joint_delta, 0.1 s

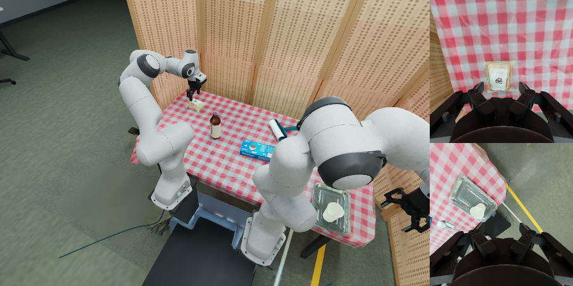R joints -30 -10 -33 -133 -11 109 -60, 167 -636 260, -20 18 -96, -67 -75 0, 85. L joints 70 51 -56 -100 49 122 42, 599 511 100, 0 0 -100, -100 3 0, 85. Camera -414 -214 1030, 57 32 -76, 48 -88 0

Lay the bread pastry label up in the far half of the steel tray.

R500500500500500500500499 L489522504520519498481499
